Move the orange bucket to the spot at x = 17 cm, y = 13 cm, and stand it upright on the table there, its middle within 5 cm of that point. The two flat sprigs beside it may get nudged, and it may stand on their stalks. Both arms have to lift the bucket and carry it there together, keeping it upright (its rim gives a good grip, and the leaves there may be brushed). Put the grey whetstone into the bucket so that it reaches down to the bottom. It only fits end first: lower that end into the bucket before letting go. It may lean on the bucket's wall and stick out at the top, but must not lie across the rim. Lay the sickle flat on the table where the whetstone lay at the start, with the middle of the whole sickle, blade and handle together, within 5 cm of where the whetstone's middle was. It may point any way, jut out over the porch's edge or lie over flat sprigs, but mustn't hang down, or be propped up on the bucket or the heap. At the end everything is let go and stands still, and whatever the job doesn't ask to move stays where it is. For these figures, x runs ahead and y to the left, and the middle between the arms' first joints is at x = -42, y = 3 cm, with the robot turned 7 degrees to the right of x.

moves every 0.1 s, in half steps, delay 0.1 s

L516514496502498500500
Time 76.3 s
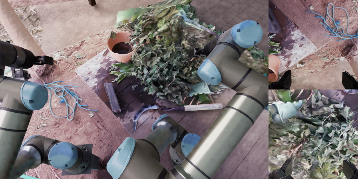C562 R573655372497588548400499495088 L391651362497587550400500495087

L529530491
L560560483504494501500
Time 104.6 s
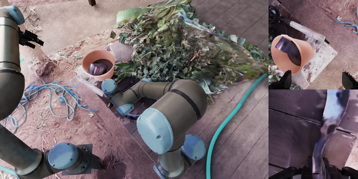C562 R462755357497599515446511417019 L364674409553584508417550523087

hold
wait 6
R500500500500500500521
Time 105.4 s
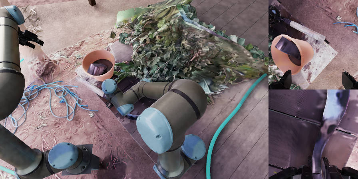C562 R462756357497599515446511417019 L364674409553584508417550523087

R500500500500500500521
R500500500500500500521
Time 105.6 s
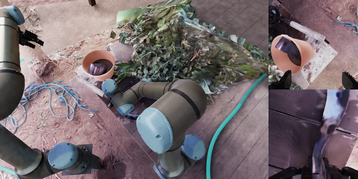C562 R462756357497599515446511417023 L364674409553584508417550523087

R500500498498500500513
R501478496
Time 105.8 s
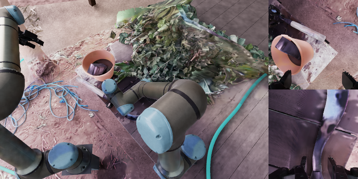C562 R462756357497599515446511417040 L364674409553584508417550523087

R502456493
R502408489
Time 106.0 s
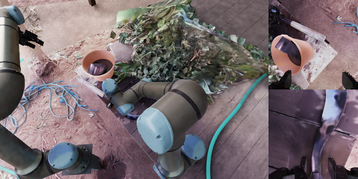C562 R463754357497599514446510417040 L364674409553584508417550523087

R502382483
R504356474502500500509
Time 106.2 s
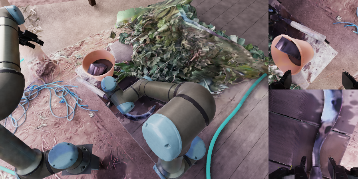C562 R463746356497599514446510417040 L364674409553584508417550523087

R509354471502500500509
R516354463502500500527
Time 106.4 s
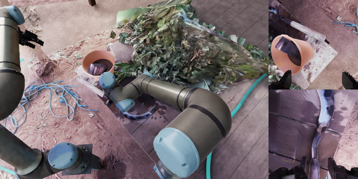C562 R464734353497599514446510417045 L364674409553584508417550523087

R521356460500500500519
R521372458500500500534
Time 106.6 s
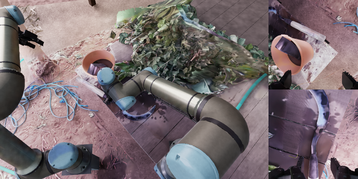C562 R465721350497599514446510417056 L364674409553584508417550523087

R520384462500500500520
R512422474502500501520
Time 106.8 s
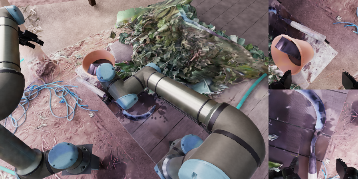C562 R467709346498599514446510417074 L364674409553584508417550523087

R508448484502500501507
R502480493
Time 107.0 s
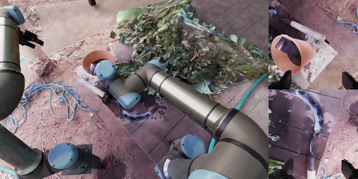C562 R468703344497599514446510417086 L364674409553584508417550523087

R501488498
R500496500
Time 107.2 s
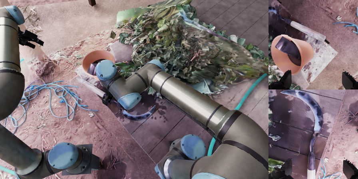C562 R469701343497599514446510417088 L364674409553584508417550523087

hold
hold
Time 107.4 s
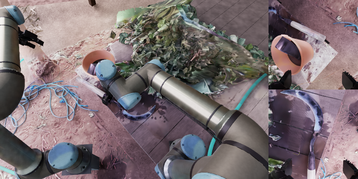C562 R469701343497599514446510417088 L364674409553584508417550523087

hold
hold
